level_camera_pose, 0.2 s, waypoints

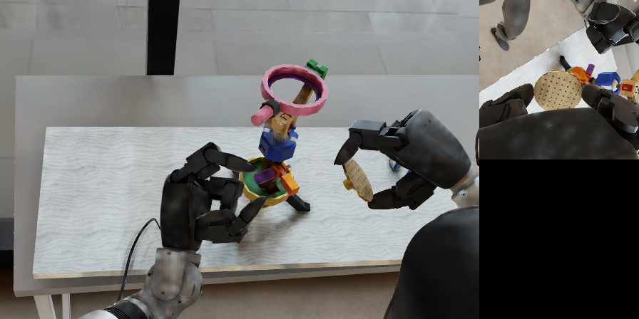R 224 581 446, -66 75 -10, -72 -58 37, 59, tips -24 63 126, -23 131 118, -53 60 56. L 93 548 404, 86 -51 6, -36 -52 78, 28, tips 2 64 128, 2 99 131, 42 40 58. Camera 780, 11 78 62, 99 -14 0
R556645361434575490428442537059t500500500i500500500m500500500 L523637351586449506464448578028t500500500i500500500m500500500

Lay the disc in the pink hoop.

R552641356422561487438428533015 L527638348589456504472451582033t500501500i500499500
